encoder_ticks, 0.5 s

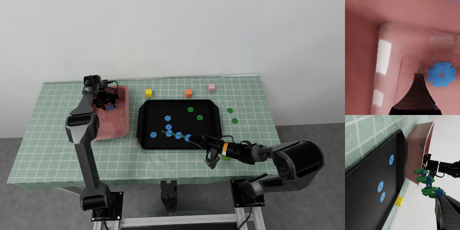R joints 14 86 -7 -51 -61 -87, 206 -81 150, 45 84 -29, -1 33 94, 1. L joints 5 135 -111 0 65 -9, 485 328 28, 6 -1 -100, 22 -97 2, 47. Camera -111 20 932, 49 -3 -87, -8 -100 -1
2210,3025,1967,1462,1355,1059,1,2103,3582,786,2051,2782,1941,47

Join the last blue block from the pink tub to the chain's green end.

2210,3025,1967,1462,1355,1059,0,2101,3604,798,2049,2757,1943,45
